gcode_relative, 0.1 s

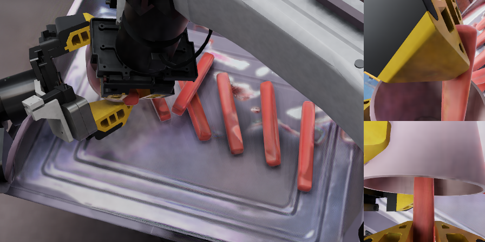R 306 97 365, 6 31 -95, 16 -94 -30, 16. L 348 120 347, 38 -93 -1, -50 -19 -84, 84. Camera -2 0 845, 48 7 -87, 3 -100 -6

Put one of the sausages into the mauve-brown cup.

T1 G91 G1 X-0.4 Y-0.1 Z-0.3 A0.0 B0.0 C0.0 S15.2
T2 G91 G1 X0.0 Y0.0 Z0.0 A0.0 B0.0 C0.0 S73.2
